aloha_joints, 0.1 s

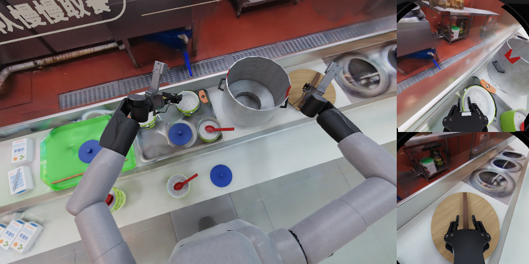R joints -65 101 44 -80 124 4 -48, 495 -681 68, 49 -65 -59, -80 -61 0, 40. L joints -85 17 87 -57 -90 43 -9, 645 -46 88, 42 -59 -69, -69 -70 18, 22. Camera 187 4 845, 32 -11 -94, -31 -95 0
[-1.478, 0.298, 1.522, -0.990, -1.568, 0.748, -0.156, 0.31, -1.137, 1.769, 0.775, -1.400, 2.173, 0.073, -0.843, 0.57]

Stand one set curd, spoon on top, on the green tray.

[-1.479, 0.313, 1.519, -1.010, -1.575, 0.757, -0.146, 0.31, -1.137, 1.769, 0.775, -1.400, 2.173, 0.073, -0.843, 0.57]
